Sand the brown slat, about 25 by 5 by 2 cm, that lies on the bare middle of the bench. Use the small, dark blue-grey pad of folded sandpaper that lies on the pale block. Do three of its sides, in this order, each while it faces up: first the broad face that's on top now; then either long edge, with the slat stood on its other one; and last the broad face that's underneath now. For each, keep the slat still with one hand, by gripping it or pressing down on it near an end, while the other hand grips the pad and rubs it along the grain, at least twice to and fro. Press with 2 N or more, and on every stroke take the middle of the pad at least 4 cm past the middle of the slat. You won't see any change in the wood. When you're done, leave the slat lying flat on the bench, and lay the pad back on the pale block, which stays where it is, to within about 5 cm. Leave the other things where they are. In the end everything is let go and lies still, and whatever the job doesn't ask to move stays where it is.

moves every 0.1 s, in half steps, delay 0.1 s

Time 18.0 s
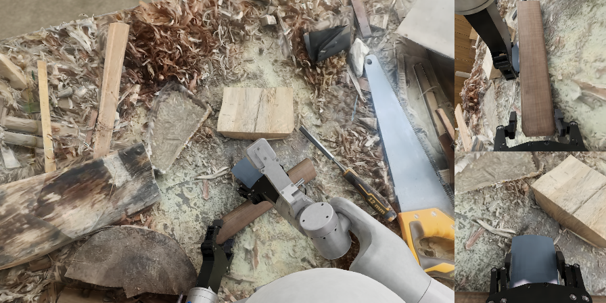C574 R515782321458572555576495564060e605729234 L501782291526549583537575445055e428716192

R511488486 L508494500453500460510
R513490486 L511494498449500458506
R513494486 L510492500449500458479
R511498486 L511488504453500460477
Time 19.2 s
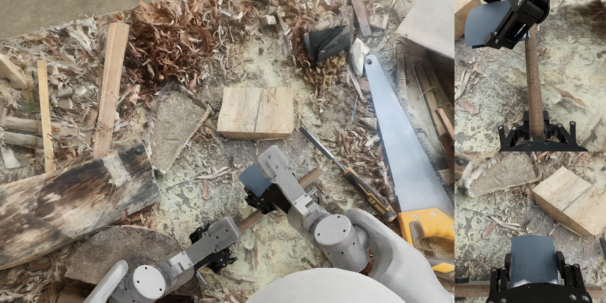C574 R519768312458571556577495564060e610726227 L503784288556572542558503419017e423714198

R526534448 L510494502
R512530468 L510492502
R507522487 L510492502
R505518493 L510494502
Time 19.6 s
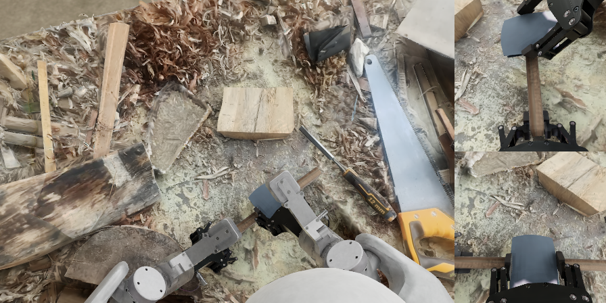C574 R523773304458572556577495564060e616721221 L503784288556571543558503419017e423714198

R503512496 L510494502
R503508496 L508494502
R501506496 L508494502
R501506496 L508494502
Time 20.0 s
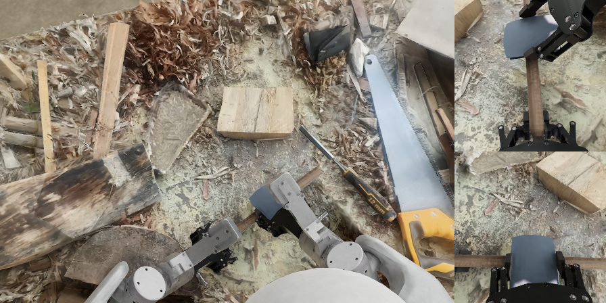C574 R524774304458572556577495564060e616721220 L503784288556571543558503419017e423714198

R501506496 L508494502
R501506496 L508494502
R501506496 L508494502
R501506496 L508494502
R501506496 L508494502
R501504496 L508494502
R501504496 L508494502
R501504496 L508494502
R501504496 L508494502
R478506479 L506496501
R452506464 L504498501
R430506450 L502500500
R431508446495496503490
R440508450495496503490
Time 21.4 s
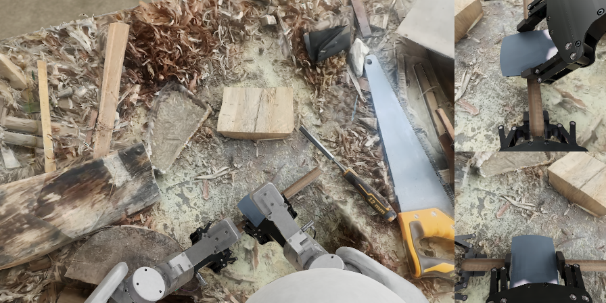C574 R516774300460571558577492563060e611724219 L503784288556571543558503419017e423714198

R482506478496498501490
R520506504494498501490
R550506526
R569504544
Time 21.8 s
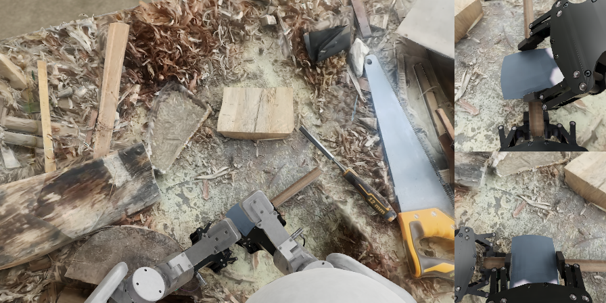C574 R513774297457572554576497565060e610724218 L503784288556571543558503419017e423714198

R576504551503502494490
R579504554505504495490
R579504554503504494490e534480504
R577504554503502493490e529480506
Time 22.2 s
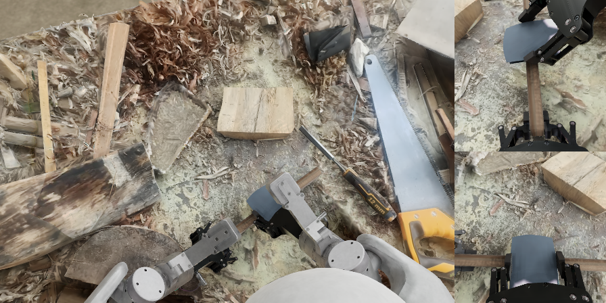C574 R524774305455571554575498566060e618720221 L503784288556571543558503419017e423714198

R572504549503504493490
R567506545503504494490
R524506515
R490506490503502494490
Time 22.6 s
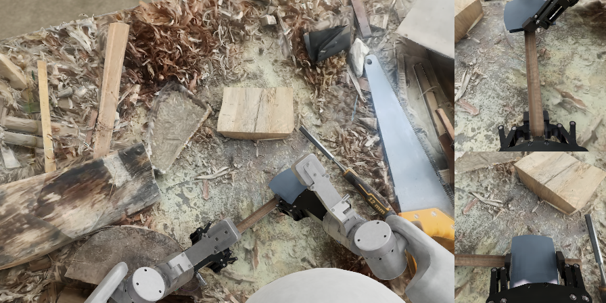C574 R534774312456571555576496565060e622718222 L503784288556571543558503419017e423714198

R461506468
R440504452
R424504439493498505490
R428506441493498505490
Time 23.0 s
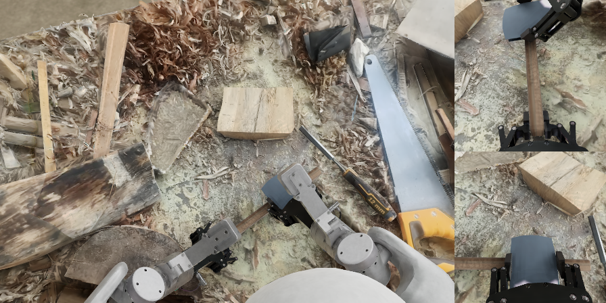C574 R528774308461571559577491563060e617720220 L503784288556571543558503419017e423714198

R426504441493496505490
R433506446
R438504451
R444504454
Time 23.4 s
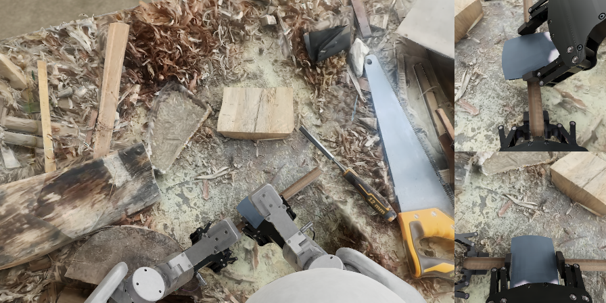C574 R516774299460571557577492564060e610724217 L503784288556571543558503419017e423714198

R483504482e487502485
R521504508e513492496
R553502533
R569502546
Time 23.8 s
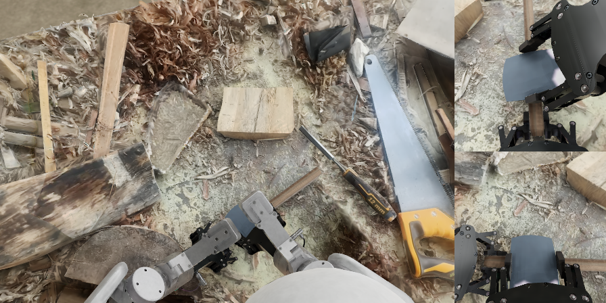C574 R513774297456572554575497566060e608724216 L503784288556571543558503419017e423714198

R575502553505504495490
R577502556505504495490
R579502556503504494490
R579502556503504494490
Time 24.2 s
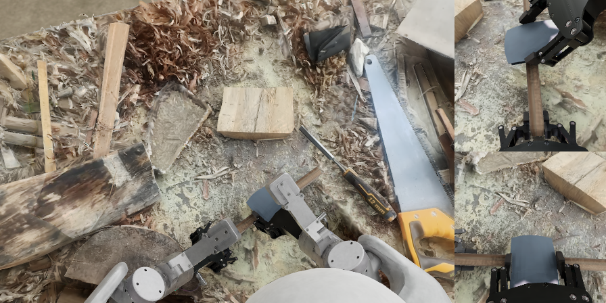C574 R524774304455572554575498566060e616721219 L503784288556571543558503419017e423714198

R572502551503504494490
R567502545503502494490
R523502517503502494490
R488502489503502494490e479512484
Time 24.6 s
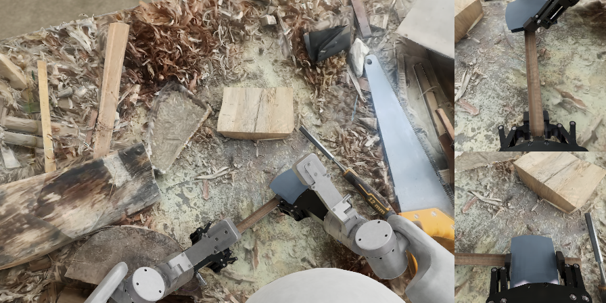C574 R534774312457572554576496565060e621718221 L503784288556571543558503419017e423714198

R457502469e464520477
R434502453
R426504441495498505490
R428504441495498505490
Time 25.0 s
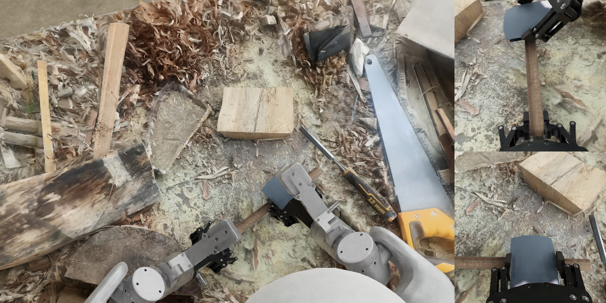C574 R528774308461572558577491563060e615721218 L503784288556571543558503419017e423714198

R427504443495498503490
R433504446
R438502451495498503490
R445504457
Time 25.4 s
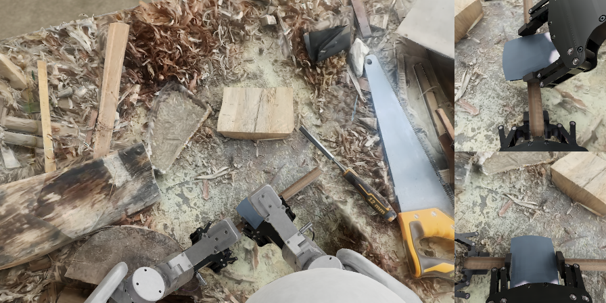C574 R516774299460572557577492564060e608724215 L503784288556571543558503419017e423714198

R487502485
R520502510
R551502532
R568500548
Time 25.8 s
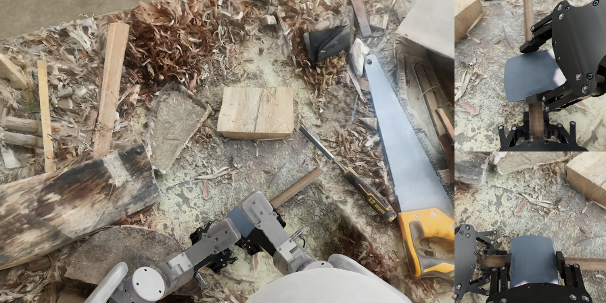C574 R513775297457572554576496565060e607724214 L503784288556571543558503419017e423714198

R575500553505502497490
R575500555505504495490
R577500556503504494490e529486508
R575500555503502494490
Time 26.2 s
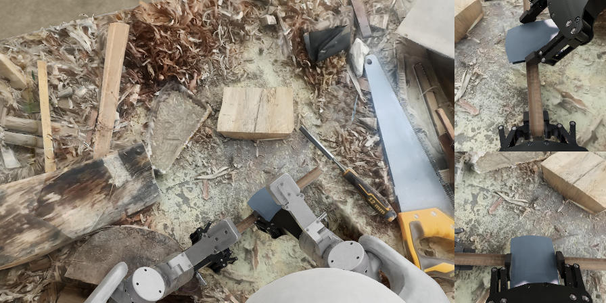C574 R526775306456572554575497566060e615721218 L503784288556571543558503419017e423714198

R570500548503504494490
R565502545503504496490
R525484517 L502498500
R494470497 L502494500
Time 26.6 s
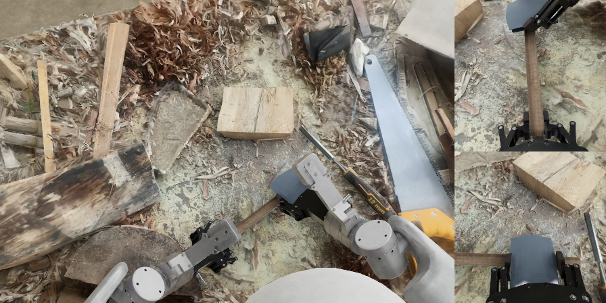C574 R535774312457572554576496565060e619719219 L503784288556571543558503419017e423714198

R478470488 L502494500
R482480497 L499492504513500509490
R492490500 L497490507527500519490
R491490502 L499490506531500520490
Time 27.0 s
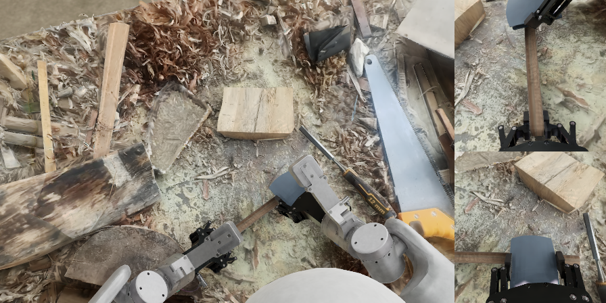C574 R533772310459573554576495565060e618719218 L502784289552571548558512419017e423713197

R491490502 L503490505531502518490
R491488502 L505490507531502518490
R491488504 L505492507529502518490
R489488504 L507492505530502516490
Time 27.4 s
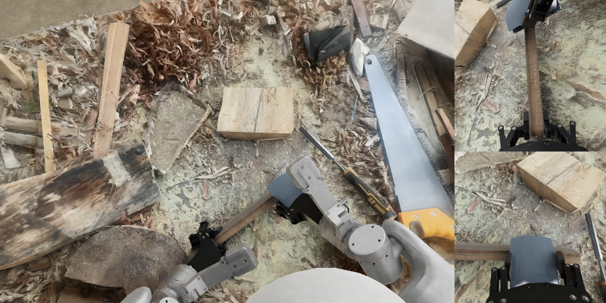C574 R532771309459573554576495565060e617720218 L500784290540566563553540425017e423713194

R491490504 L507494505531500516490
R491490502 L512496500506500499540
R491490502 L515498495481502482540
R491490502 L510494500476502479540
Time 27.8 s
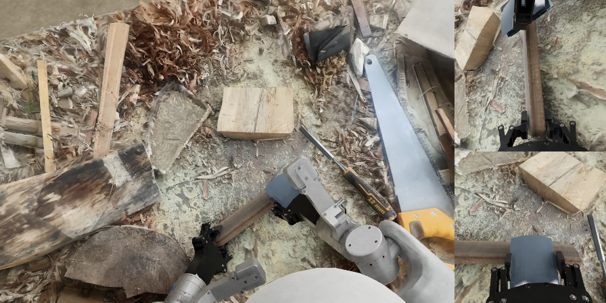C574 R531771309459573554576495565060e616720218 L501785290537562570550550429033e425713192

R491488504 L506498499475500481527
R491494502 L507504495475500481514
R489498502 L505504495475502481507
R492504500 L504502499475502483500
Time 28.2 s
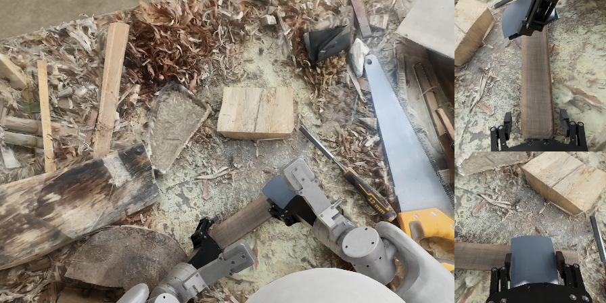C574 R529771309459573555576495565060e615721218 L502785290546568557556528422068e424713195

R492502500 L502500500477500483500
R494500501 L503496505488500488500
R493500503 L505494505488500488500
R494502501 L510494502481500484500
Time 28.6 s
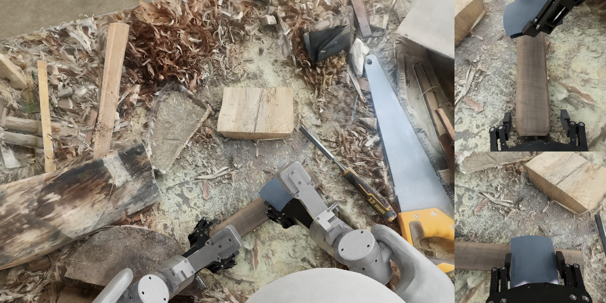C574 R528773308459573555576495565060e615721218 L502787288553571546558510419069e423714197

R493498503 L507492507486500487500
R497496504 L504490511497500493500
R499494506 L505490507
R499492506 L507488505
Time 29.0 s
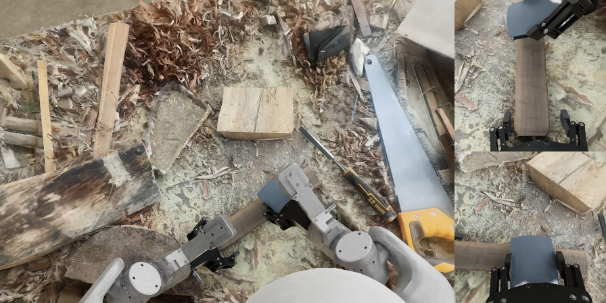C574 R528774307459573554576495565060e614721218 L502788288557572540558500419069e423714199

R499492506 L509488504
R499492506 L509490504
R499494504 L507492503
R499494504 L504494503
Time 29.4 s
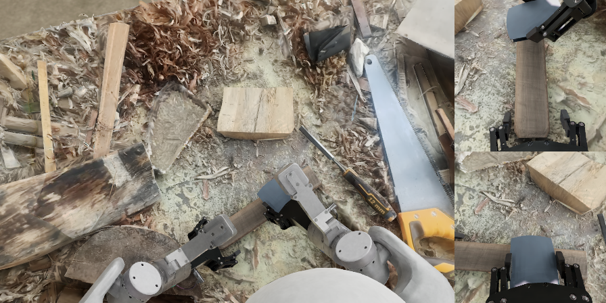C574 R528774308458573555576495564060e614721218 L502787289557571541558500419069e423714199

L502496500
hold
hold
hold
